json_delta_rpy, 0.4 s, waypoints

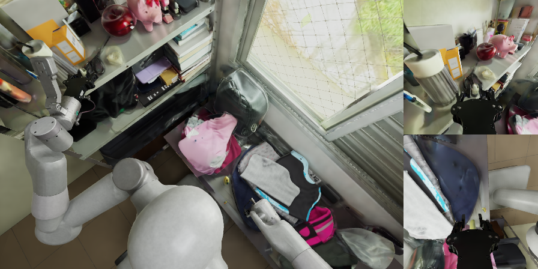R 269 -165 173, 0 0 -100, -99 12 0, 36. L 76 582 640, 58 75 -30, 79 -61 0, 22. Camera 119 25 1201, 20 24 -95, 76 -65 0

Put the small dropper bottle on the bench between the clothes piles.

{"right": {"position": {"x": 0.1, "y": 0.0, "z": 0.0}, "grip": 0.52}, "left": {"position": {"x": 140.9, "y": -42.3, "z": -32.9}, "rotation": {"roll": 0.4, "pitch": -0.6, "yaw": -22.9}, "grip": 0.00}}
